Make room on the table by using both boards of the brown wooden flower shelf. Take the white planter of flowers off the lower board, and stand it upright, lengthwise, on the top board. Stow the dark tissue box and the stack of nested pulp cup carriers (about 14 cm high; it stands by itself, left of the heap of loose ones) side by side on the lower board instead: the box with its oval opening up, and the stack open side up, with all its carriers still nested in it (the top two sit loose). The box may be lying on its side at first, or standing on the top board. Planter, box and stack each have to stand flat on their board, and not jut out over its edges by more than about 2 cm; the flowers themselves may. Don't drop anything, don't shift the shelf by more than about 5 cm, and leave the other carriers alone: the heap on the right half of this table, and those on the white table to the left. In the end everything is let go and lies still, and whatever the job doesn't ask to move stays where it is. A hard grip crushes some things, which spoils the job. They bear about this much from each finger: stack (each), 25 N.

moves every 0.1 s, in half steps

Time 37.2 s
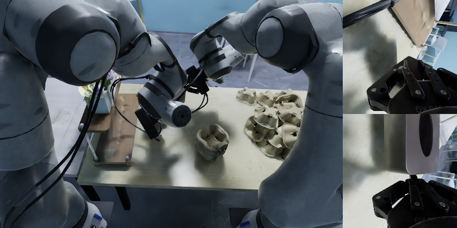C547 R514666444440577521443440556002e567541343 L482667413468563571452425546029e456530320

R439502487499476504498 L500486498502484500500
R424500483501466506498 L490490492504476497500
R432502484497474505498 L497488494504480499500
R438508485497476505498 L504486497504484499500
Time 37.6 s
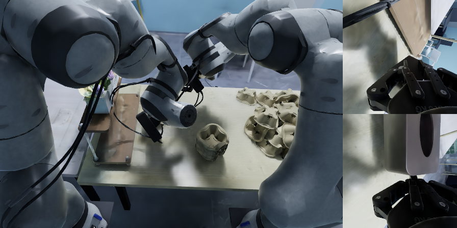C547 R504666445436575512435438544002e566545347 L478667408457563565446425537029e456529319

R427500479499468506498 L493488495504476497500
R434498481497474507498 L494488503504480499500
R440506480497476505498 L501490504502482498500
R429502476497468505498 L492492501504476497500
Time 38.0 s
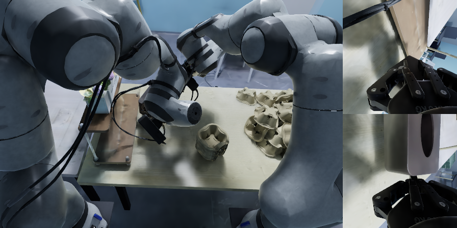C547 R493666445432573502430435530002e564550350 L474666404447563556439425526029e457530319

R437500479497474505498 L493490507504480499500
R439506478497474505498 L497490509504482499500
R434502471497466507498 L493492505504476499500
R441500476494472503498 L492490512504480501500
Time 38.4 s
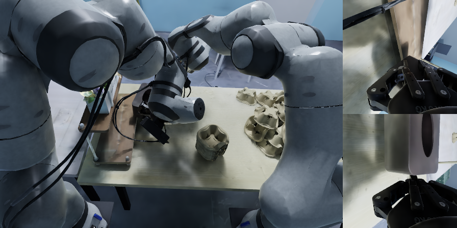C547 R481665444431572490428433516002e560557355 L469666401437562546436425514029e458530319

R441506476494476503498 L493490516502484500500
R434504469495472505498 L482492511502480500500
R430500472495472505498 L476492514504480499500
R433506476494480501498 L471494519504486499500
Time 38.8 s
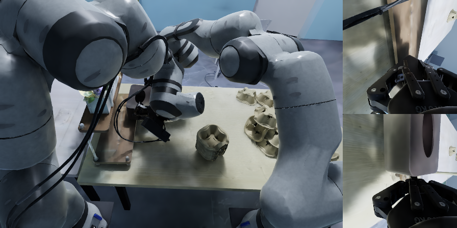C547 R468666443432570480428431505002e556565358 L464666398431562537435424504029e459531320

R432504474494484501498 L459496520504490499500
R432502474494484501498 L453496521502492500500
R435504477494490501498 L449496523
R442504480494494501498 L452494527
